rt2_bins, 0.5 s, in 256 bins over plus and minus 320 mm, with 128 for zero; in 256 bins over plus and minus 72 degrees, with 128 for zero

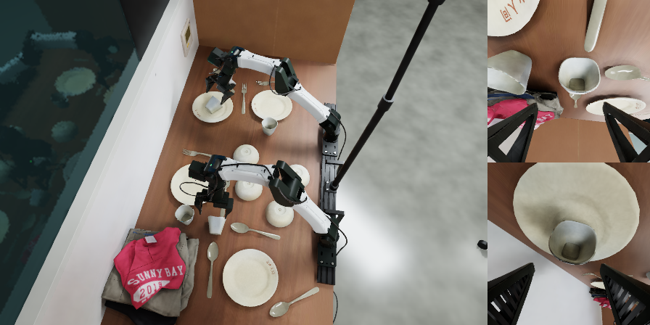R 566 -359 91, 40 29 -87, -83 52 -20, 94. L 447 238 99, 7 44 -90, -99 -6 -11, 95. Camera 255 695 1252, 8 -52 -85, -99 -16 0

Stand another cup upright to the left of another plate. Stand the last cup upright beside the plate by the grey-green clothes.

0 130 129 115 129 130 128 0 128 130 116 128 128 128 1
